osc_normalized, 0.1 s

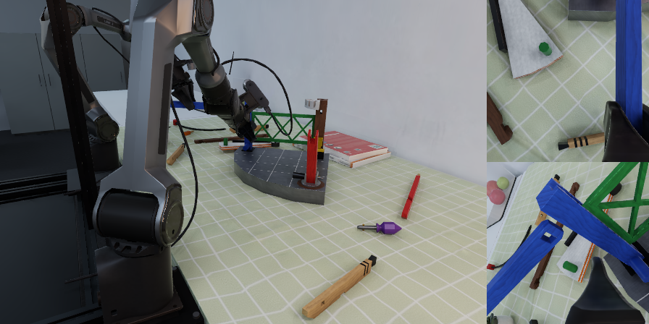R 352 108 129, 58 69 -43, 29 -67 -68, 39. L 259 277 161, 35 -36 -87, -69 -72 2, 10. Camera -46 -676 337, 42 84 -34, 89 -45 0

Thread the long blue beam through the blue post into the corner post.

[0.000, 0.000, 0.000, 0.000, 0.000, 0.000, 0.20, 0.002, 0.001, 0.002, 0.000, 0.000, 0.000, 1.00]
